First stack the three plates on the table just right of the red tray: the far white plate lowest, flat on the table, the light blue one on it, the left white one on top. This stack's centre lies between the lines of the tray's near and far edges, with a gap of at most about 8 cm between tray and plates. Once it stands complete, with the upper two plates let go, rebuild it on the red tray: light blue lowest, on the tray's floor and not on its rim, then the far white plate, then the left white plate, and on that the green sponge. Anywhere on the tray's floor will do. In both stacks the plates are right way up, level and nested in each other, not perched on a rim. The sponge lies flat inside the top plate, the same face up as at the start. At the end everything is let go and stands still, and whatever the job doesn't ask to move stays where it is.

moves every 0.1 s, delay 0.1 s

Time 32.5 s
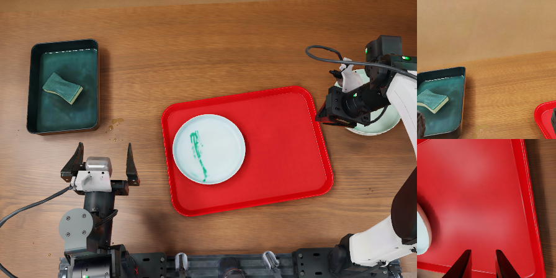C573 R562695319462592502592539488020 L445676300500509600600508500097

R467493490501496501500
R469494490501497501500
R466495490501496502500
R458495488501494502500
R469495489501496502500
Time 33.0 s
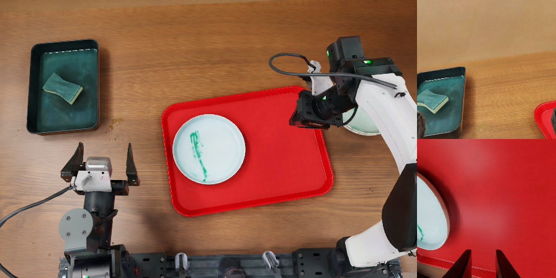C573 R547695317461592499592539498020 L445676300500509600600508500097

R470498489501496502500
R467502490501496501500
R460505487500494501500
R472505488499497501500
R482515490
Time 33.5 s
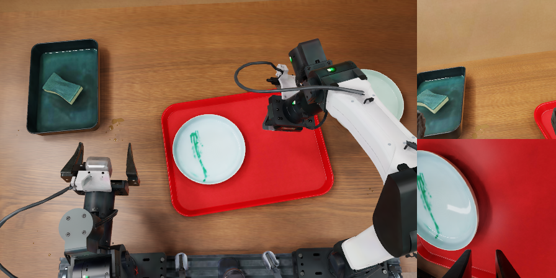C573 R531695315460592498591540508020 L445676300500509600600508500097

R487522491497501500500
R488525488496500499500
R490523488496500499500
R493519490497501499500
R495516491
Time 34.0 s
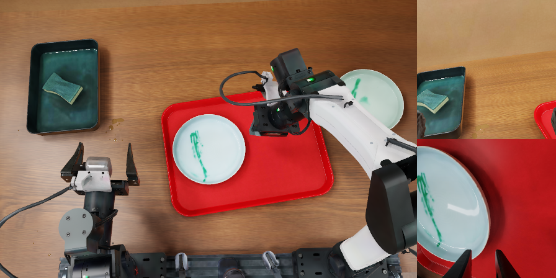C573 R525701314459591497591541509020 L445676300500509600600508500097

R497515491
R498514492
R499514492
R499514492
R499514492
